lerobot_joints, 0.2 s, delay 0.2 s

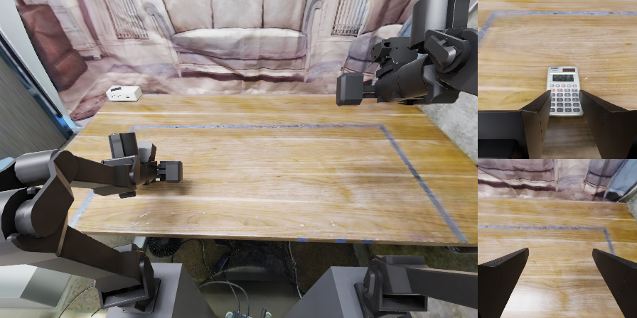R joints 0 70 75 -46 1 -1, 350 -252 288, 76 -1 -65, 0 -100 1, 85. L joints 14 82 26 12 10 9, 337 301 40, 73 0 -69, 0 -100 0, 35. Camera -97 27 547, 69 3 -72, 2 -100 -2
{"right_j1.pos": 0.3, "right_j2.pos": 69.8, "right_j3.pos": 75.2, "right_j4.pos": -45.7, "right_j5.pos": 0.8, "right_j6.pos": -0.5, "right_grip.pos": 99, "left_j1.pos": 13.6, "left_j2.pos": 82.0, "left_j3.pos": 26.0, "left_j4.pos": 11.6, "left_j5.pos": 9.8, "left_j6.pos": 9.3, "left_grip.pos": 41}

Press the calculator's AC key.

{"right_j1.pos": 0.3, "right_j2.pos": 69.8, "right_j3.pos": 75.2, "right_j4.pos": -45.7, "right_j5.pos": 0.8, "right_j6.pos": -0.5, "right_grip.pos": 100, "left_j1.pos": 15.0, "left_j2.pos": 87.5, "left_j3.pos": 31.9, "left_j4.pos": 7.3, "left_j5.pos": 9.8, "left_j6.pos": 10.8, "left_grip.pos": 0}
